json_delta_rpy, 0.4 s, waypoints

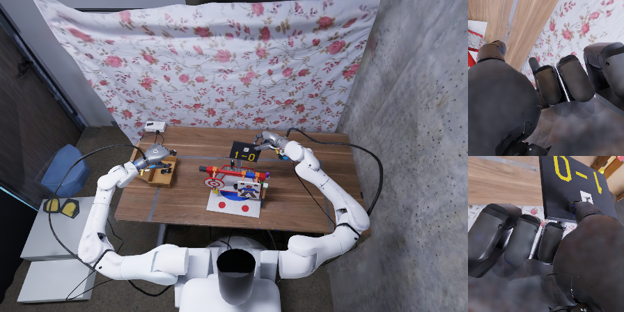R 585 -83 389, -5 67 -74, -98 11 17, 5, tips -34 -154 230, -35 -167 230, -13 -139 139, 5 -144 129, 24 -149 124. L 544 345 319, 40 -16 -90, 84 -34 43, 41, tips -59 143 226, -58 192 226, -25 148 130, -6 152 122, 13 163 111. Camera -184 -19 1426, 56 3 -82, 3 -100 -1

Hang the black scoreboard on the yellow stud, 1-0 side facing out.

{"right": {"position": {"x": 7.7, "y": 48.7, "z": -55.9}, "rotation": {"roll": -12.5, "pitch": -5.2, "yaw": -3.7}, "grip": 0.00, "thumb": {"thumb_x": -0.1, "thumb_y": 0.1, "thumb_z": 0.1}, "index": {"index_x": 0.1, "index_y": 0.3, "index_z": -0.1}}, "left": {"position": {"x": -0.1, "y": -0.1, "z": -0.3}, "grip": 0.46, "thumb": {"thumb_x": 0.2, "thumb_y": 0.7, "thumb_z": -0.1}, "index": {"index_x": 0.1, "index_y": -0.2, "index_z": 0.0}, "middle": {"middle_x": 0.0, "middle_y": 0.1, "middle_z": -0.1}}}
